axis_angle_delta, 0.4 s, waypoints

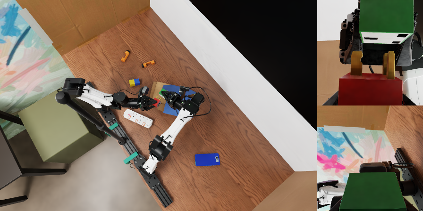R 326 23 310, -26 94 -22, 16 -18 -97, 36. L 259 16 290, 74 -64 21, -14 16 98, 36. Camera 56 -272 1349, 19 24 -95, 81 -59 1

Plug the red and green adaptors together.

right position: -0.9 -0.3 0.2; rotation: -0.11 -0.98 -0.16 1.1; gripper: 0.0
left position: -0.6 -0.8 1.2; rotation: -0.21 -0.68 -0.70 3.3; gripper: 0.0
